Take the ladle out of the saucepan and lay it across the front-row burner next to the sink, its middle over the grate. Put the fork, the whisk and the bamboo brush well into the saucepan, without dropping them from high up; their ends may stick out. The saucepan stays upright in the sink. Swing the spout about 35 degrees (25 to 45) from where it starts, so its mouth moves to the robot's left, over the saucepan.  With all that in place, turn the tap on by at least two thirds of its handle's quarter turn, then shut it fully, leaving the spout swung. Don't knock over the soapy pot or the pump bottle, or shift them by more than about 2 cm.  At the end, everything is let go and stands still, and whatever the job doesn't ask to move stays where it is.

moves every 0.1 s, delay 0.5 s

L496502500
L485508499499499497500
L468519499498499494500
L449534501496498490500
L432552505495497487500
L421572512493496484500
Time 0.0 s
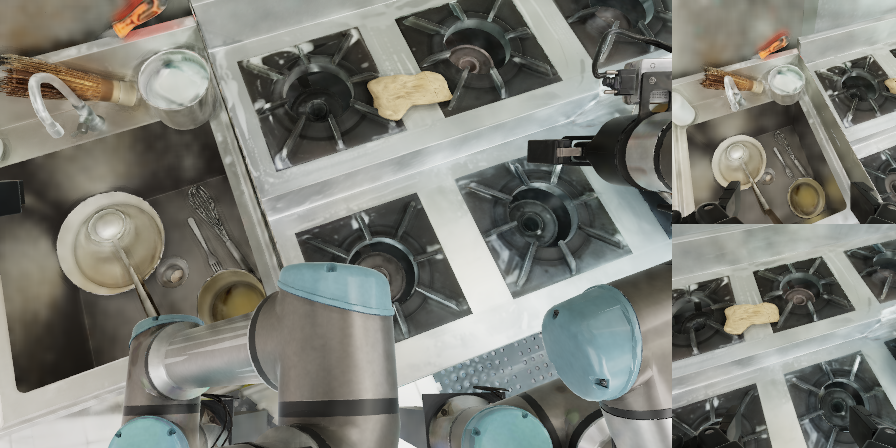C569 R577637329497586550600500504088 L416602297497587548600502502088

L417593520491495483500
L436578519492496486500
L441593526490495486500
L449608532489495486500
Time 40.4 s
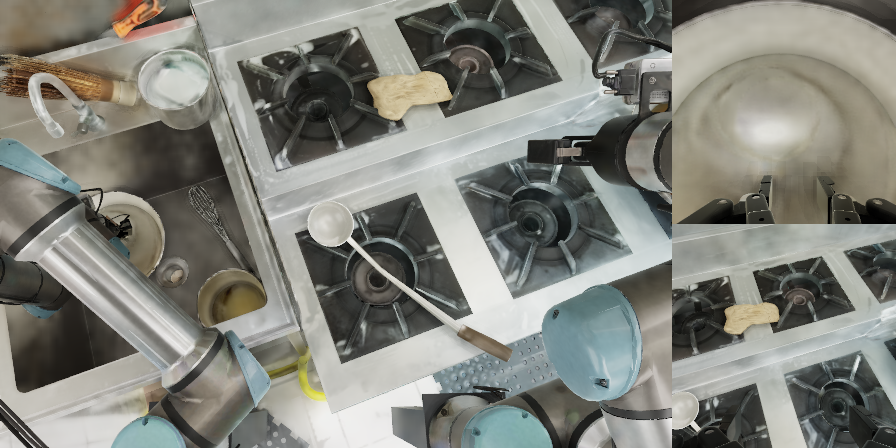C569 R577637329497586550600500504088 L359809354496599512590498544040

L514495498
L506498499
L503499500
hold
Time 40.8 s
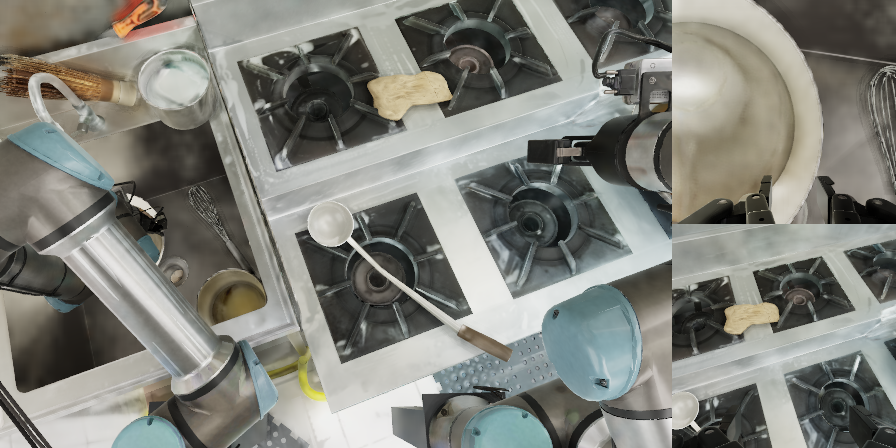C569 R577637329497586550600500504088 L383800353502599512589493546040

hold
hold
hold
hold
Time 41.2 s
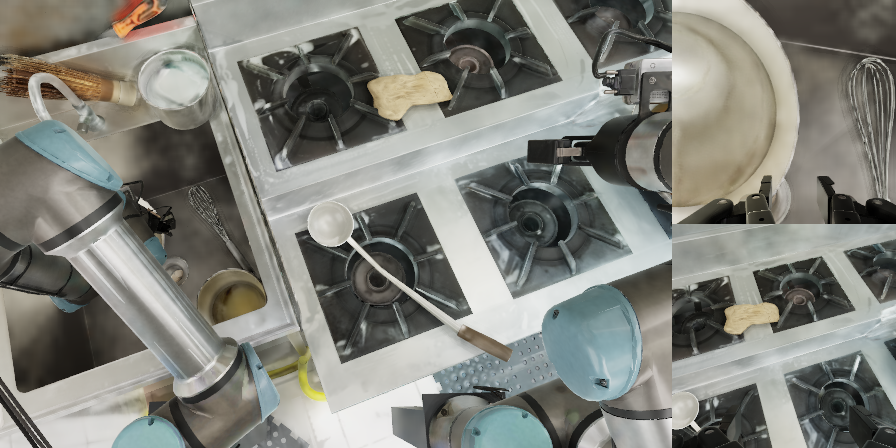C569 R577637329497586550600500504088 L387798352502599512589493546040

L511506502500499499500
L540519506500497496500
L577537507499494492500
L610552504498492489500
L596545502498493490500
L600546495497493490500
L583538492497494492500
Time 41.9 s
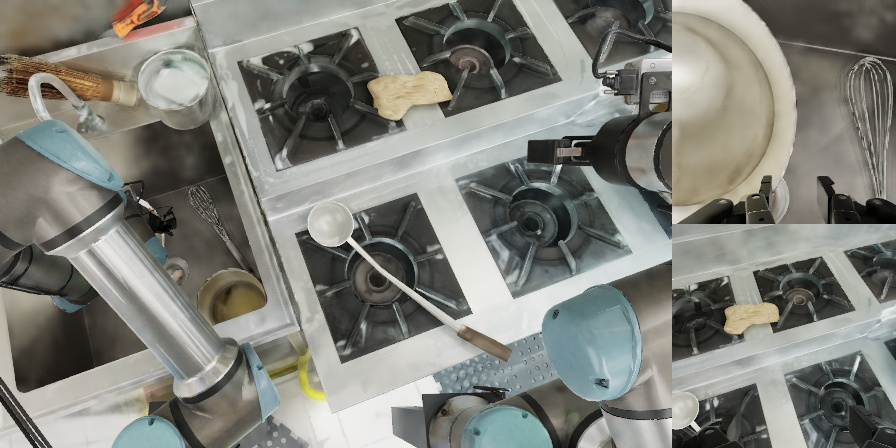C569 R577637329497586550600500504088 L388799353503599512588492546040

L560527492497496494500
L539518494498497496500
L521510496
L511506497
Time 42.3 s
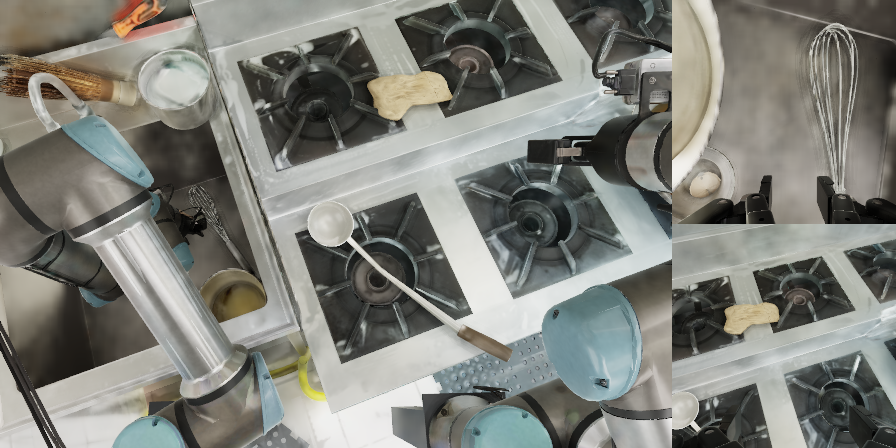C569 R577637329497586550600500504088 L411809354510599511585486551040

L505503498
L503502499
L501502499
hold
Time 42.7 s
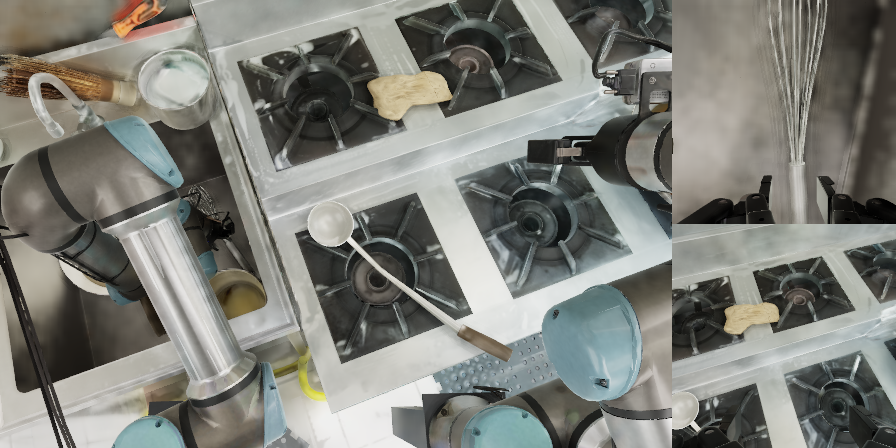C569 R577637329497586550600500504088 L425815353514598510582483554040

hold
hold
hold
hold
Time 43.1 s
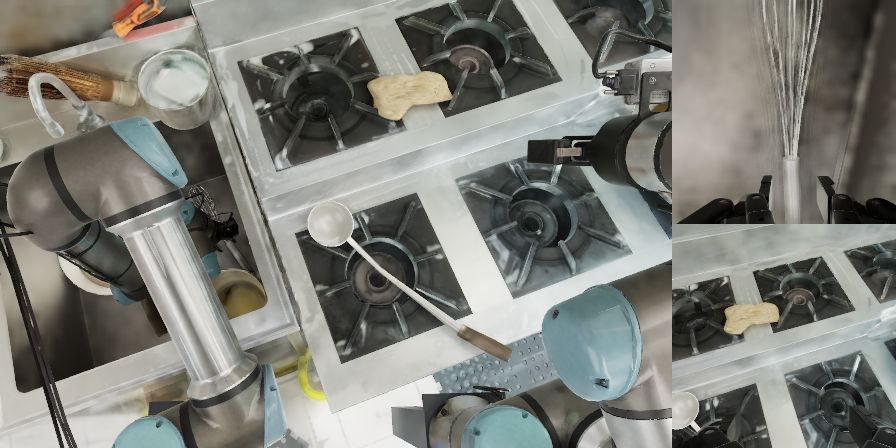C569 R577637329497586550600500504088 L426816353515598510582482555040

L500505501
L501511502500499501500
L502517502
L502521503500497500500
L503522502
L503522502500497500500
L503517502
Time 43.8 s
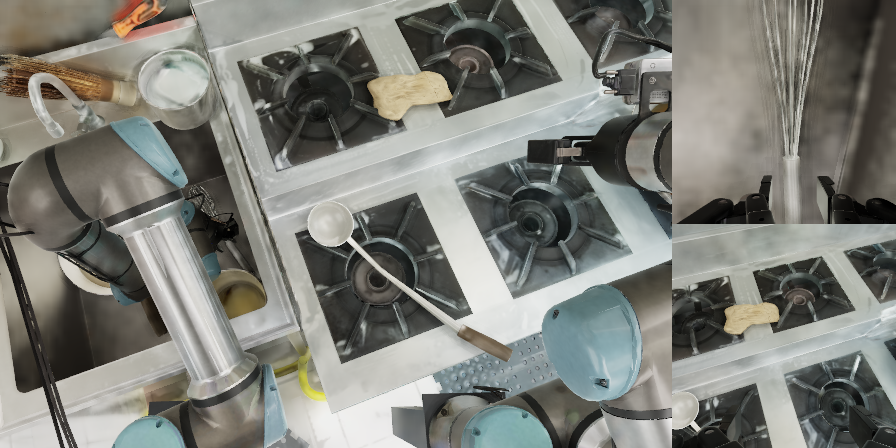C569 R577637329497586550600500504088 L426817353515598510582482555040

L503514502
L502511501
L501509501
L501508501
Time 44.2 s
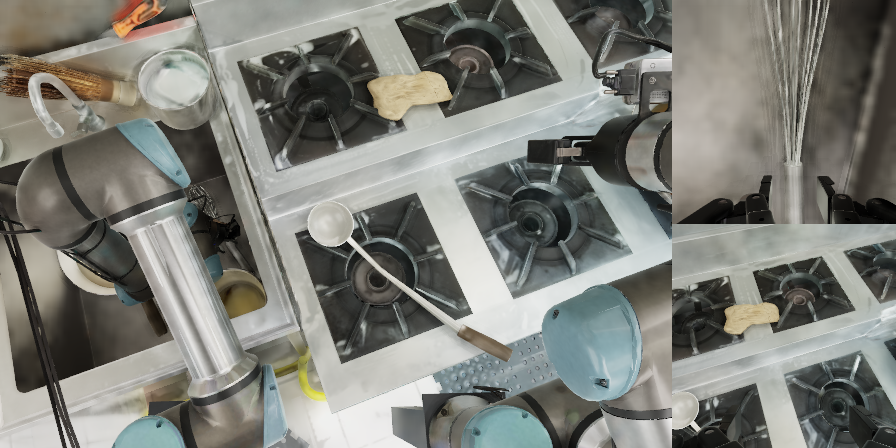C569 R577637329497586550600500504088 L426822353514598510581483556040

L501506501
L501504500
L501502500500500500461
L501501500500500500461
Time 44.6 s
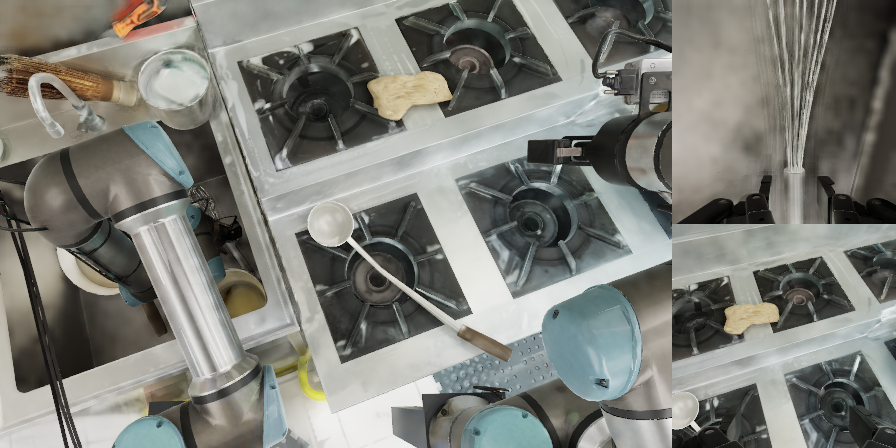C569 R577637329497586550600500504088 L427825354514598510580483557040

L501500500500500500461
hold
L500500500500500500474
L500500500500500500482
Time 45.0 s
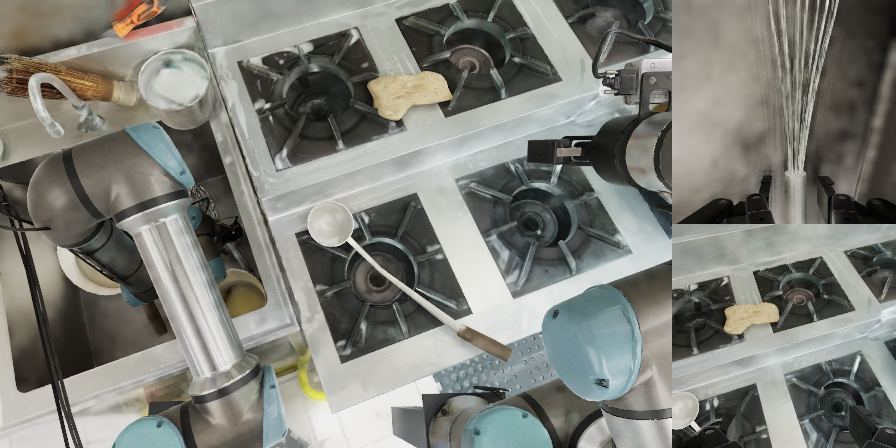C569 R577637329497586550600500504088 L427826354514598510580483557040

L500500500500500500482
L500500500500500500482
hold
hold
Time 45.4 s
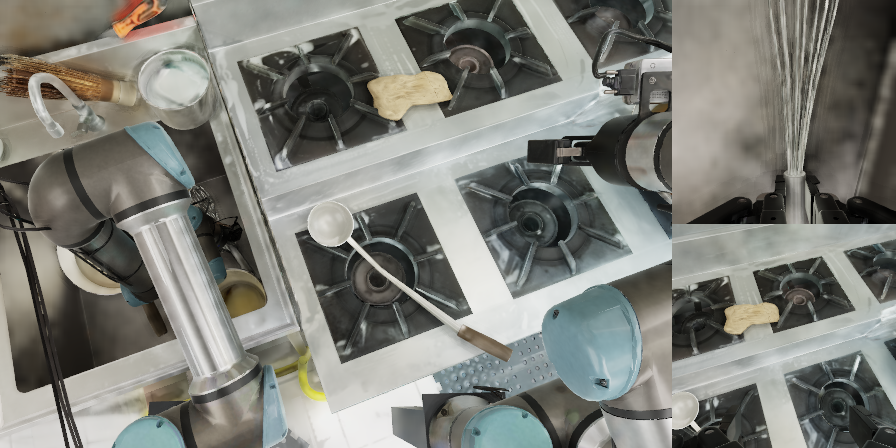C569 R577637329497586550600500504088 L427826354514598510580483557019

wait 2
L499494501500497500490
L498488502500494500490
L497483503500492500490
L496478504500490500490
L495476504500489500490
L495475505500489500490
L496479504500491500490
L497485503500494500490
L498491502500496500490
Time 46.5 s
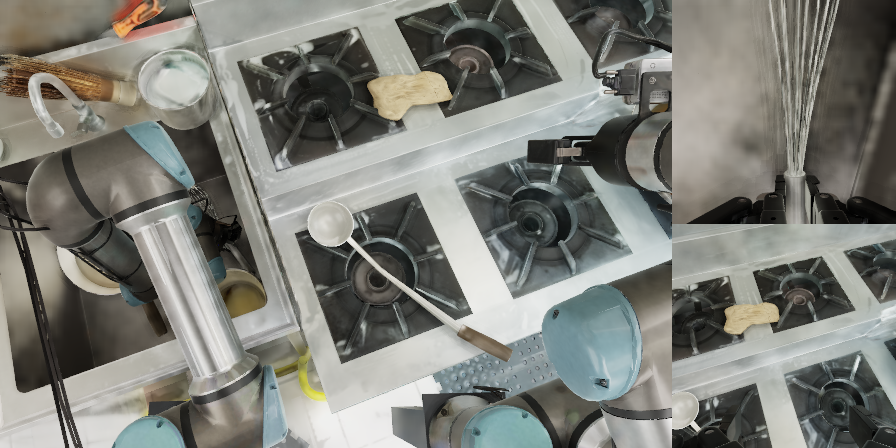C569 R577637329497586550600500504088 L427824354514598511577482561019

L498495501
L499497500
L499498500
L499498500
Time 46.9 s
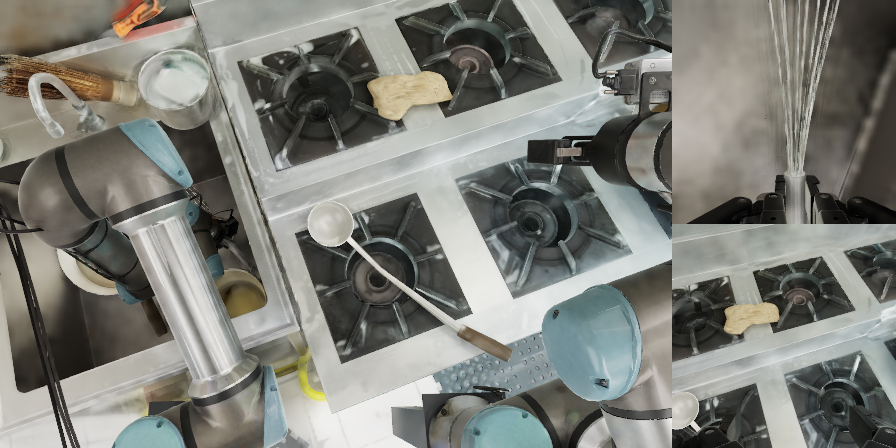C569 R577637329497586550600500504088 L426819355513598512572482567019

hold
hold
hold
hold
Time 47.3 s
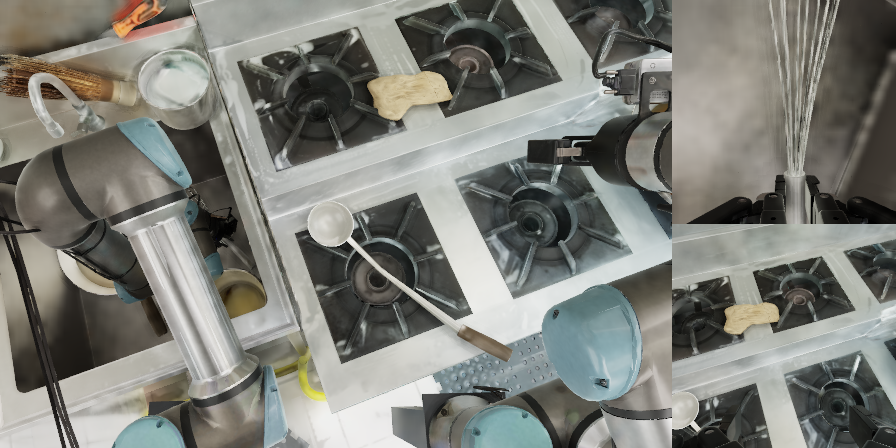C569 R577637329497586550600500504088 L426818355513598512571482569019

hold
L492488500498497503490
L474460496495489508490
L458432491493482514490
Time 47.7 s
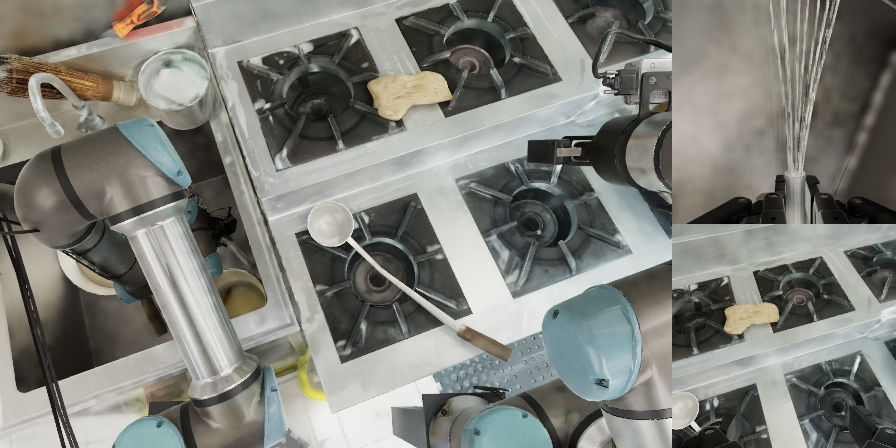C569 R577637329497586550600500504088 L425817355513598512570483569018

L455424488493480515490
L464438489494484513490
L477458491496489509490
L488477494498494505490
L494489497499497502490
L498495499
L499498500
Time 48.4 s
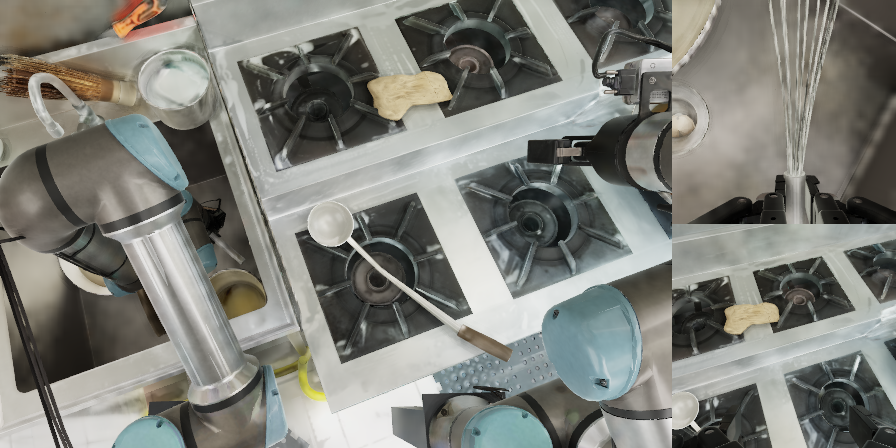C569 R577637329497586550600500504088 L416802354501600507562494578018

hold
hold
hold
hold
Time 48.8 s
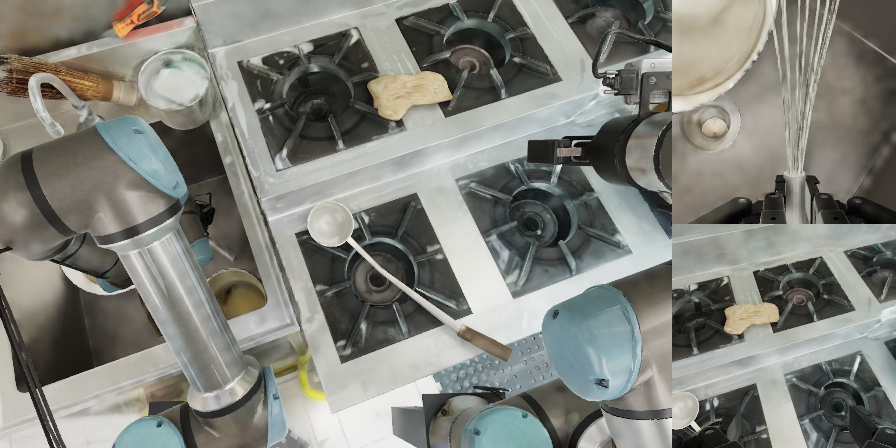C569 R577637329497586550600500504088 L413797352497600505558497582018

L491503500499494497490
L467508499497478491490
L437513496494458482490
L410514490491440474490
L398512485490432470490
L408508484491439473490
L434504487494455480490
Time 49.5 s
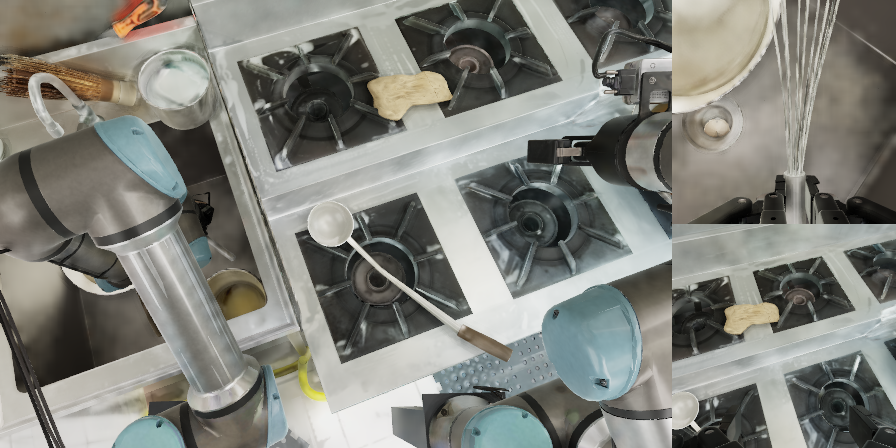C569 R577637329497586550600500504088 L412797352498600505555497583018

L459502491496472488490
L479501495498485493490
L490501497499493497490
L496501499500497498490
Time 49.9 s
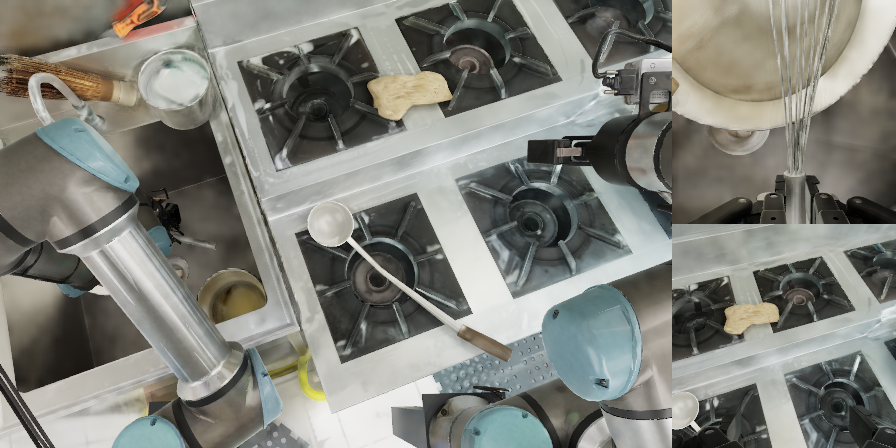C569 R577637329497586550600500504088 L391800350517599502509497600018

hold
hold
hold
hold
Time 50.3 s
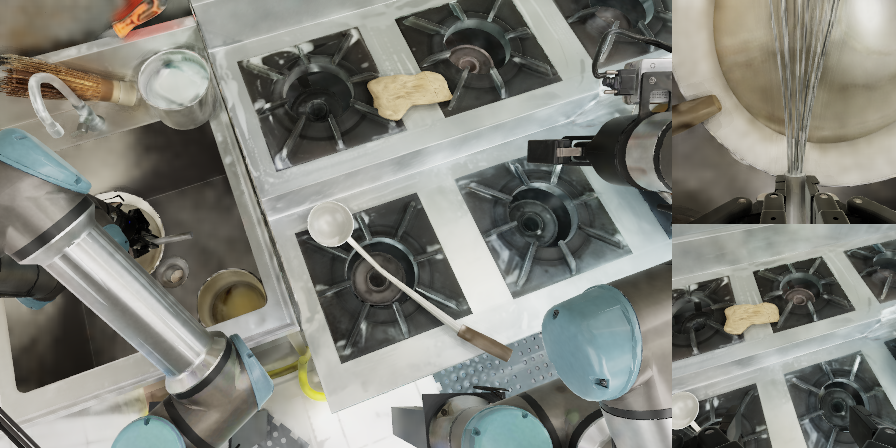C569 R577637329497586550600500504088 L381800348526596504486500599018

hold
hold
hold
L501506500
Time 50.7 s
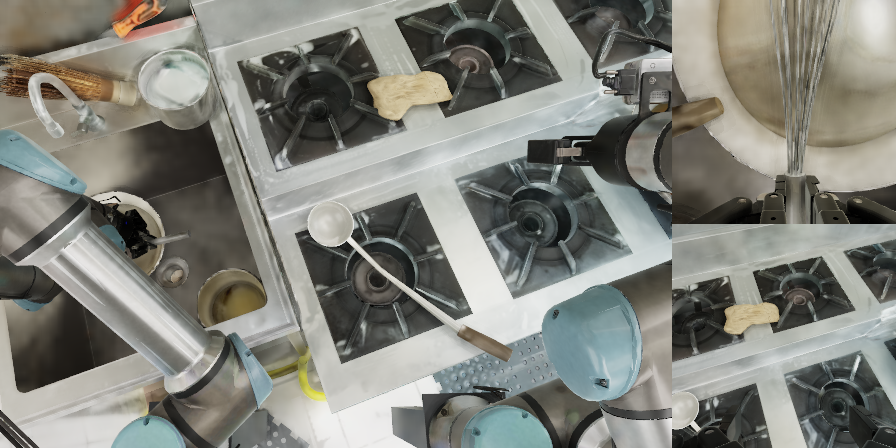C569 R577637329497586550600500504088 L380800348527596504485500599018

L500511500
L500516500
L499517500
L499516500
L499514500
L499510500499500501528
L499507500499500501528
L499504500500500500528
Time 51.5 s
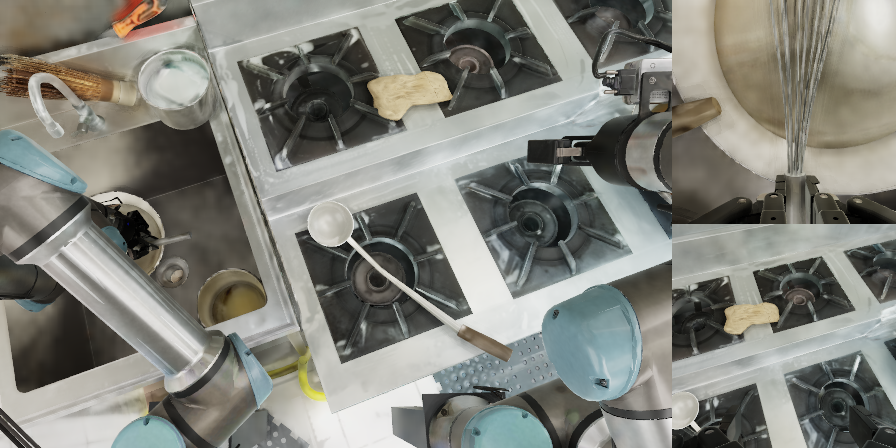C569 R577637329497586550600500504088 L381803348527596504485500599018

L499502500500499500528
L500501500500499500522
L500500500500499500505
hold
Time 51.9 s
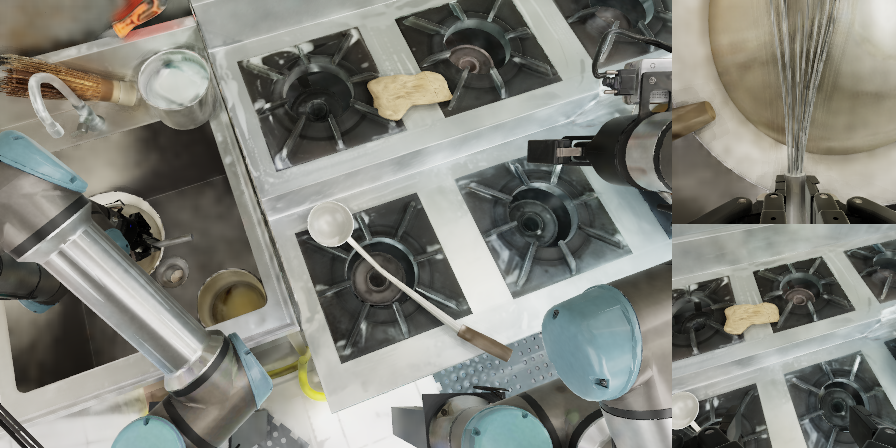C569 R577637329497586550600500504088 L381806348527596504485500599018

hold
hold
hold
hold
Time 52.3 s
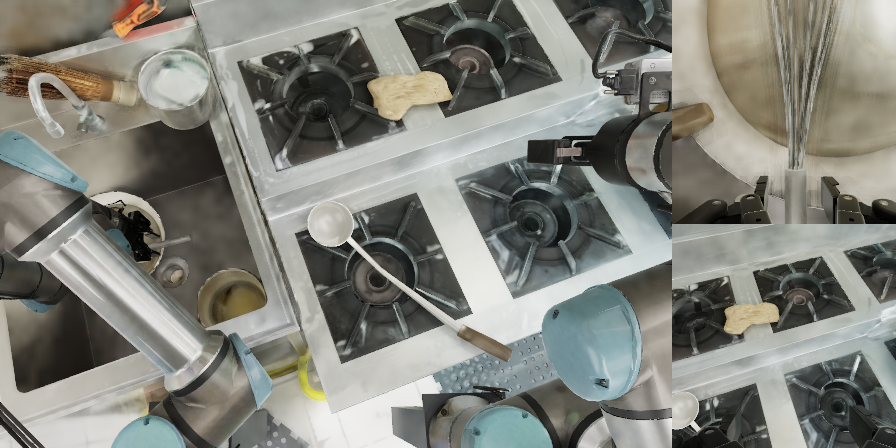C569 R577637329497586550600500504088 L381807348527596504485500599046

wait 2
L499494500500501500540
L499488500500501500540
L499482500500501500540
L499478500500500500540
L499476500500500500529
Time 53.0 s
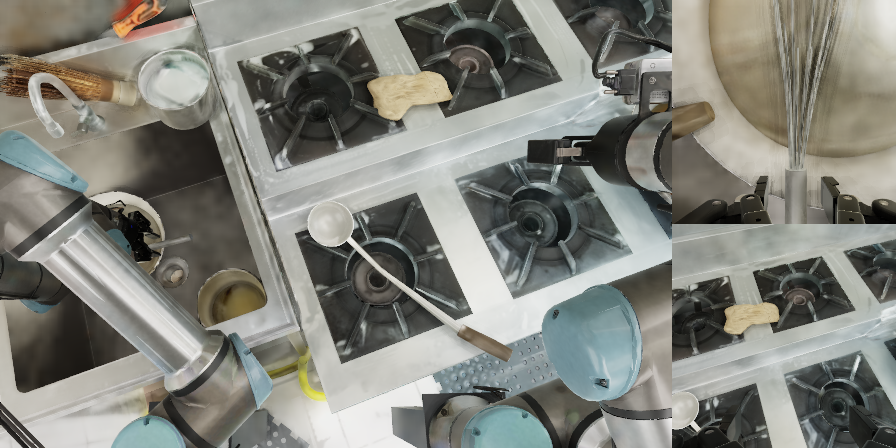C569 R577637329497586550600500504088 L381807348527596504484500599046

L500476500500500500514
L500481500
L500487500
L500492501
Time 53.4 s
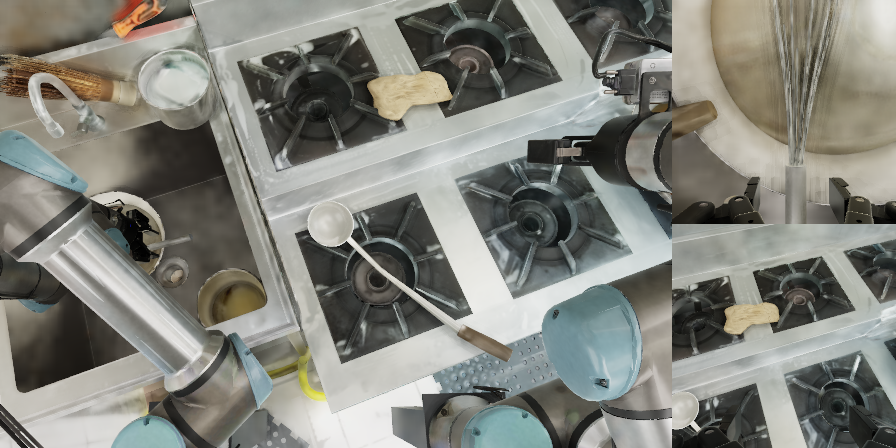C569 R577637329497586550600500504088 L381804348527596504485500599075

L500496501
L500497501
L500499501
L500499500
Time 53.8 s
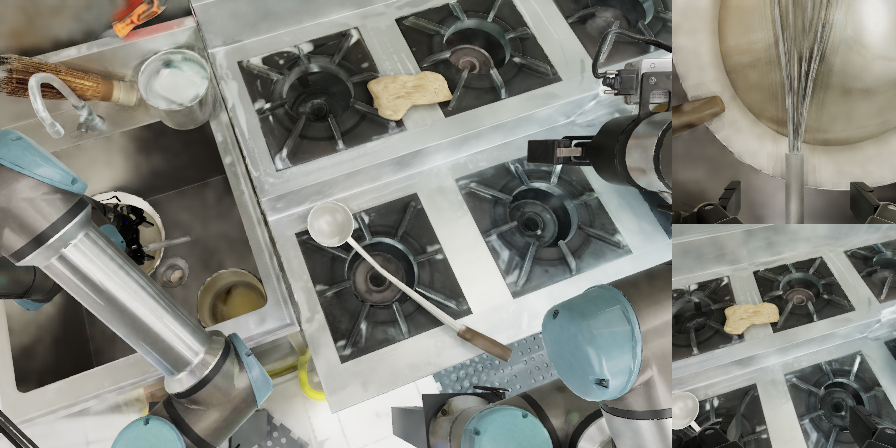C569 R577637329497586550600500504088 L381799348527596504485500599088

hold
hold
hold
hold
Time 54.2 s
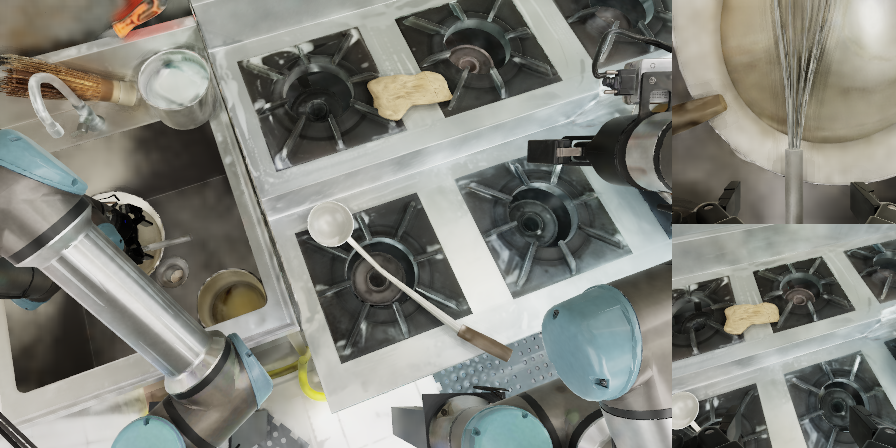C569 R577637329497586550600500504088 L381798348527596504485500599088

L493491506503500501500
L477463522512502505500
L455422543524504510500
L433373559536508518500
L442387551531507516500
L456412536524506513500
L452388536528508517500
L447355535534510523500
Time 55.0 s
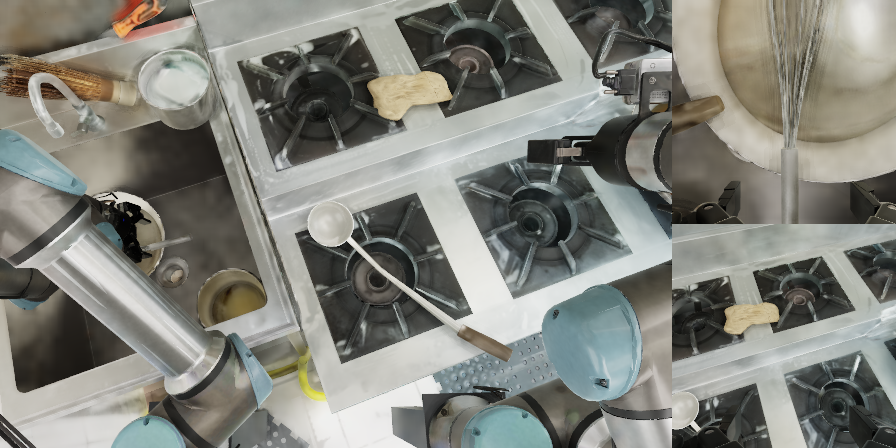C569 R577637329497586550600500504088 L378793351525596509486495599088

L455373529529509520500
L467402520522507516500
L470391515522508519500
L474385511523509521500
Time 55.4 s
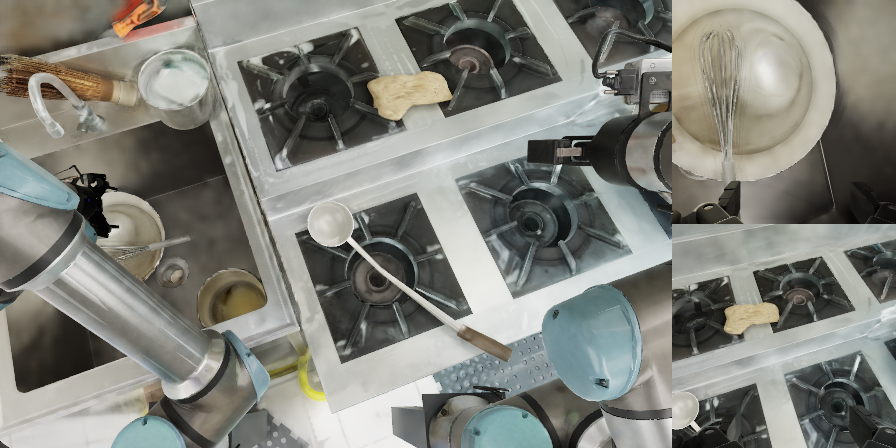C569 R577637329497586550600500504088 L364767363514594532494469595088

L477391508521508520500
L484417505516506516500
L491447502510504510500
L495471501505502506500
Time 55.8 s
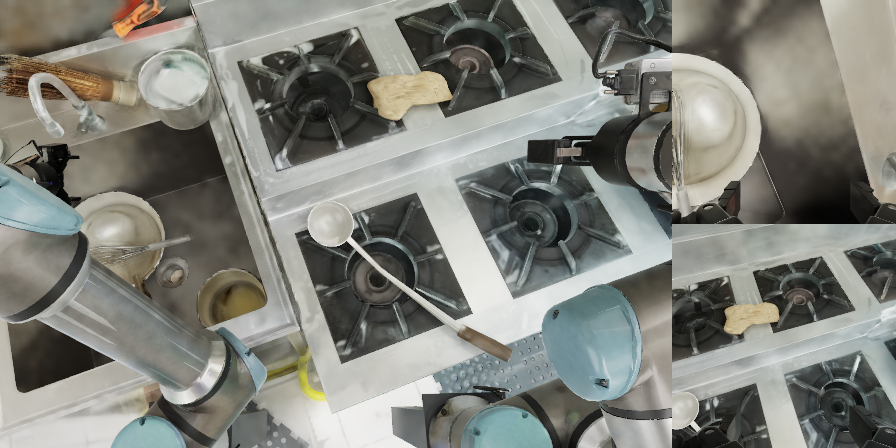C569 R577637329497586550600500504088 L354738370503585552507448585088

L498486500503501503500
L498493500
L499497500
hold
